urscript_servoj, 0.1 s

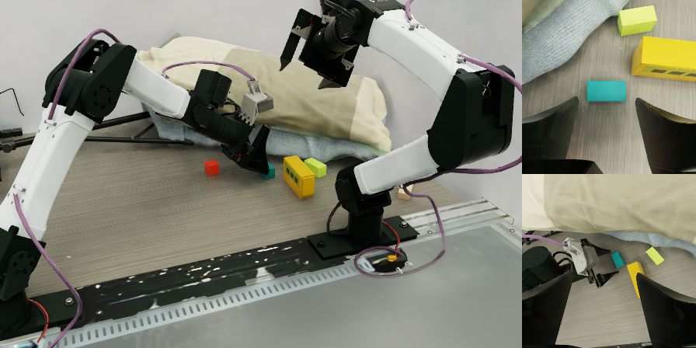R joints 9 38 54 -45 10 37, 233 -279 256, 87 -4 -49, -30 -84 -46, 87. L joints -53 132 95 2 26 17, 306 -209 37, 9 -84 -54, -99 -11 1, 77. Camera -699 160 580, 83 -31 -47, -35 -94 0
servoj([0.1509, 0.6707, 0.9434, -0.7838, 0.1831, 0.6477]) # right
rq_move(0) # right
servoj([-0.9306, 2.3100, 1.6512, 0.0274, 0.4480, 0.3053]) # left
rq_move(29) # left

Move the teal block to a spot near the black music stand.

servoj([-0.9328, 2.3127, 1.6669, 0.0346, 0.4494, 0.3008]) # left
rq_move(32) # left
